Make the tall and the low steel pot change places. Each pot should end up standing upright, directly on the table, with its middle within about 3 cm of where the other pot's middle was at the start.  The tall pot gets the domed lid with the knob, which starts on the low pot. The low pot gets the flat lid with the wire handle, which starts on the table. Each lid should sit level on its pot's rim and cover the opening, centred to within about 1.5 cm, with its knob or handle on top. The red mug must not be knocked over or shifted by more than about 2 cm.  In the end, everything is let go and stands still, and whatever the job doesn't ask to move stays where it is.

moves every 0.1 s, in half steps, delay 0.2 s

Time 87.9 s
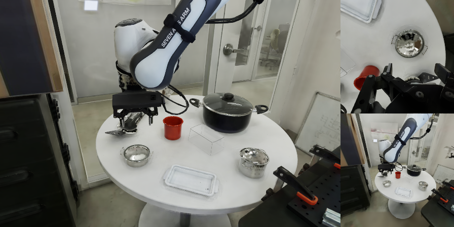C526 R472592408498598519401501486088e560461353

R513488486496494502500
R513488486496494502500
R513488486496494502500
R513488486496494502500
R514488487496494502500
R512488488496494502500
R510490493
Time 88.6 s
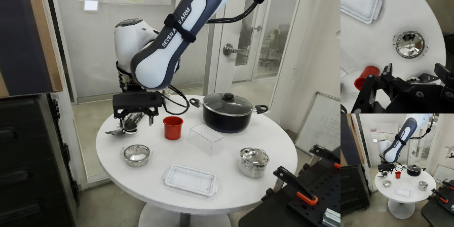C526 R472592407498598518401501485088e560461353

R507494497
R505498496
R503500497
hold
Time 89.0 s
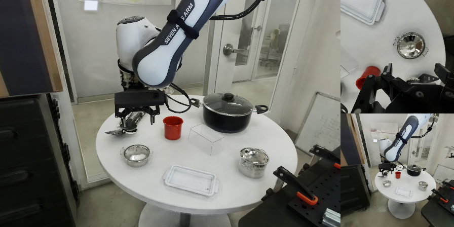C526 R473591406498598518401501485088e562459353

hold
hold
hold
hold
hold
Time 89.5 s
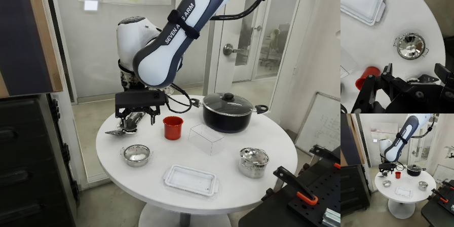C526 R474591406498598517401501484088e562459353

hold
hold
hold
hold
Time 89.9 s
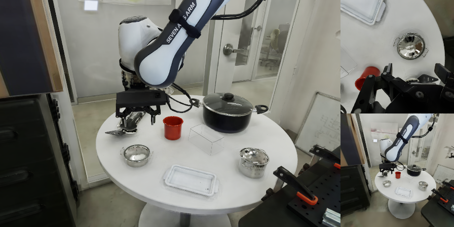C526 R474591406497599517401500483088e562459354

hold
hold
hold
hold
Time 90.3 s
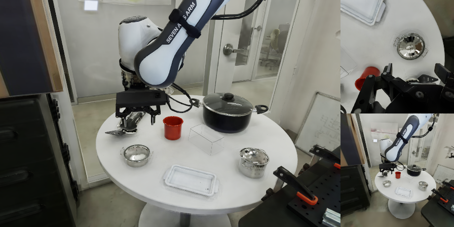C526 R474591406497599517401500483088e562459354

hold
hold
hold
hold
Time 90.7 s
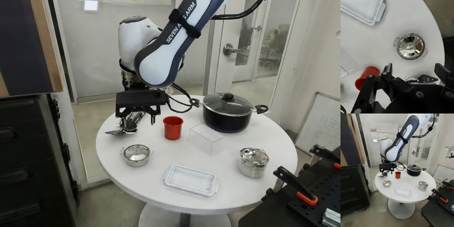C526 R474591406497599517401500483088e562459354

hold
hold
hold
hold
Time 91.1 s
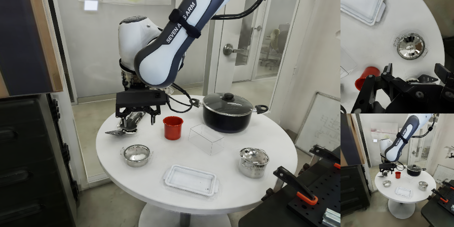C526 R474591406497599517401500483088e562459354

done
